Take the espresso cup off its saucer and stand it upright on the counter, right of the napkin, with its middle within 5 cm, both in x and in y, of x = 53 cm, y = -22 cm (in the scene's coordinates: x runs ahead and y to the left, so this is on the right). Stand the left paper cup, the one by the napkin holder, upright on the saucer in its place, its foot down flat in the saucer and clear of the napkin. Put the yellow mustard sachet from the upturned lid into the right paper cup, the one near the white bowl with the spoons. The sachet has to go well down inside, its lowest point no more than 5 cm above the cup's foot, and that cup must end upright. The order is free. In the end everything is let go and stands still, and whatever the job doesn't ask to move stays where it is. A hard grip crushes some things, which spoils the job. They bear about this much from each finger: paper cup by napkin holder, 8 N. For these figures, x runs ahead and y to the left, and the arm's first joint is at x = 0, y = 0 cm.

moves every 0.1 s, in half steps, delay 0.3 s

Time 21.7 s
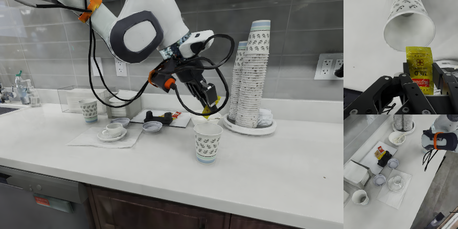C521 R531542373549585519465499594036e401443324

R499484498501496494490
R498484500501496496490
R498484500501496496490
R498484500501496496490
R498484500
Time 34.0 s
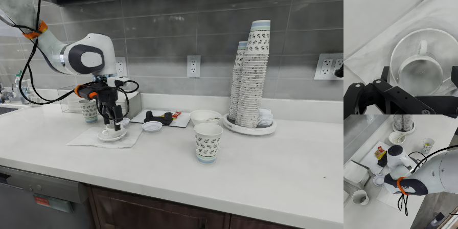C521 R439575410499600498429500571088e386440332

R512508511505500497460
R512508511505500497460
R510508511502500499460
R510510509502500499460
R510510509502500499460
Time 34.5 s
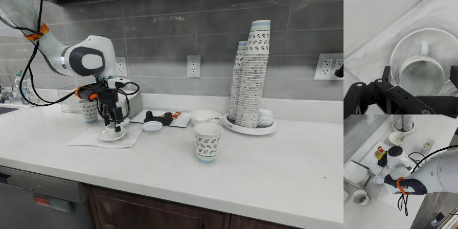C521 R439577411499600499429500571081e387440333

R510510509502500499460
R509510506502500499460
R505510505500500500460
R503510503
R502508500
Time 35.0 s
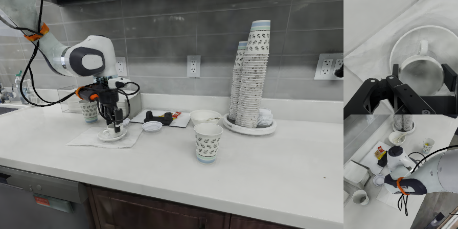C521 R440577411500600500429500571063e387440333

R502508500
R502508500
R502508500
R502508500
R502508500
R502508500
R502508500
R502508500
R502508500
R502508500
R502488500
R502470500
R512434493
R525398483
R567398455
R602408426
R630436404
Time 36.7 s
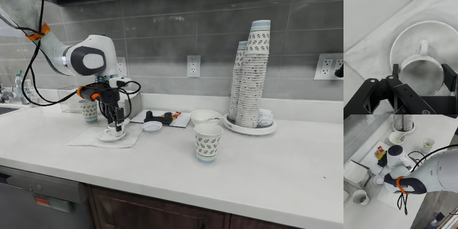C521 R441575412500600500430500571063e387440333

R643462397
R642476399
R640484409501496506490
R634494422501496506490
R630502431502496507490
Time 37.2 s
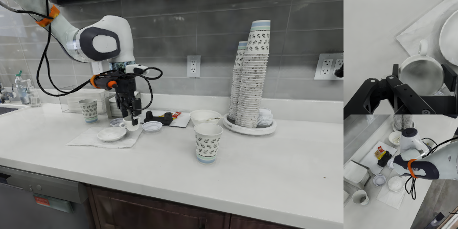C521 R464564398502600500431502572063e388439327

R600526454502496507490
R573546472502496507490
R540556495504496507490
R520556511505496505490
R508544518505496505490
